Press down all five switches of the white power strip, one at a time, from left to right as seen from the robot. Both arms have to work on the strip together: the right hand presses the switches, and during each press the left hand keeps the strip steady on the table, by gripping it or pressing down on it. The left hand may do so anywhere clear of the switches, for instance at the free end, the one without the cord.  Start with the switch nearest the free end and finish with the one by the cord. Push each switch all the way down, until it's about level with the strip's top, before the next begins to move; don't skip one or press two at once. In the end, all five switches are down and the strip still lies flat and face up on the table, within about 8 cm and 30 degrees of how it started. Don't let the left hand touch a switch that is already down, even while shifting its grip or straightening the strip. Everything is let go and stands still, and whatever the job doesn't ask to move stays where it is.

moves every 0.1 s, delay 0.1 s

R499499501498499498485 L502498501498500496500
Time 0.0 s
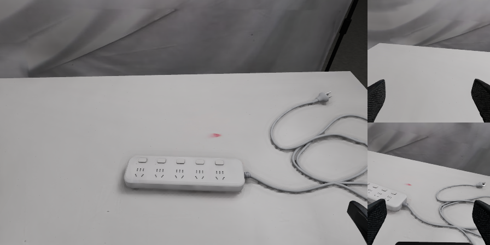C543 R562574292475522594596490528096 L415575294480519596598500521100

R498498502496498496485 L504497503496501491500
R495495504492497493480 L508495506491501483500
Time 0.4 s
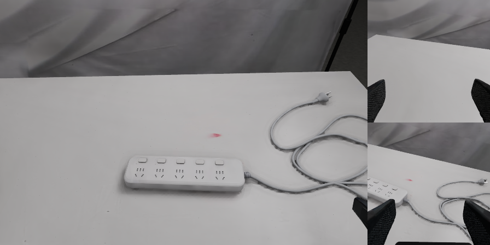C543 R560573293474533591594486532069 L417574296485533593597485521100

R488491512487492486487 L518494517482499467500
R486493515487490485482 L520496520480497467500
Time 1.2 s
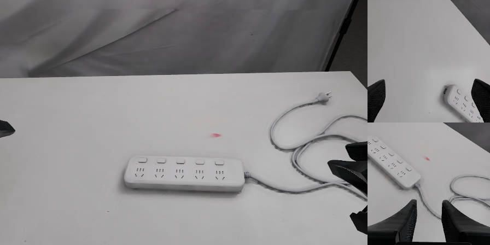C543 R548572305467567567574475562021 L432576311514574566565443551100

R474508529487483494487 L537515528473490474500
R473513531488482495482 L539519528472489475500
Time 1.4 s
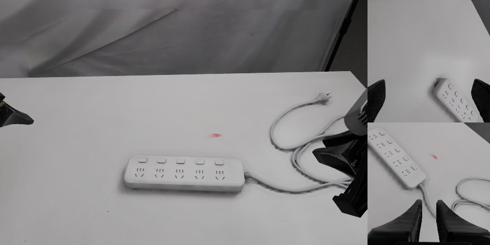C543 R545574309465571560569476569012 L436578315520579557556443559100

R473515532488482496488 L540522527471488476500
R472520534489481498500 L543526526469488478500
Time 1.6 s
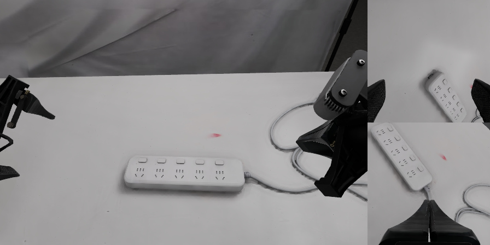C543 R539578315460578548558481579000 L444583321530586542541449575100

R471523534489481499500 L545528524469487480500
R470528534490480501500 L546533521468487482500
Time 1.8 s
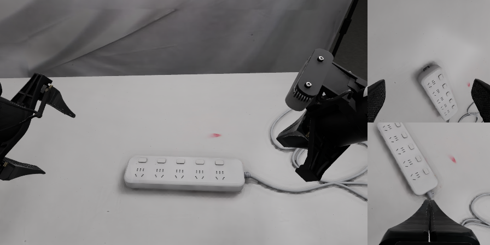C543 R535581320458581541552484584000 L449587325535588532533456583100

R470532534490480502500 L547536519467486483500
R472534532492481504500 L546537514468487485500
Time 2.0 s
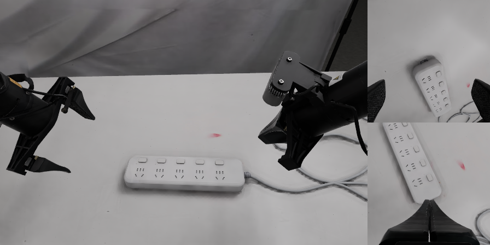C543 R530587325453583531542490590000 L456594329541589520523469592100

R473535529493482505500 L544537511469487487500
R478529522495486505500 L537531506474490490500
